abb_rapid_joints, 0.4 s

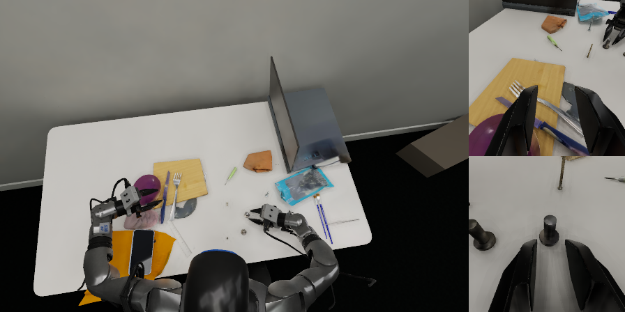R joints -40 -50 69 33 50 -31 46, 254 -87 15, 19 87 -45, 98 -22 -2, 25. L joints -25 79 -27 30 -63 -15 -70, 286 235 134, 44 -82 -38, -88 -47 0, 34. Camera 77 -13 1020, 38 0 -93, 3 -100 1
T_ROB_R: MoveAbsJ [-40.3,-49.7,68.8,32.5,49.9,-31.0,45.5], vmax, fine, tool0;
T_ROB_R: g_MoveTo 24.8;
T_ROB_L: MoveAbsJ [-24.6,79.1,-27.3,30.2,-63.0,-14.6,-69.6], vmax, fine, tool0;
T_ROB_L: g_MoveTo 34.4;

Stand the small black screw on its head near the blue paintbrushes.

T_ROB_R: MoveAbsJ [-36.3,-70.4,67.1,15.6,49.8,-33.0,40.2], vmax, fine, tool0;
T_ROB_R: g_MoveTo 25.4;
T_ROB_L: g_MoveTo 34.6;
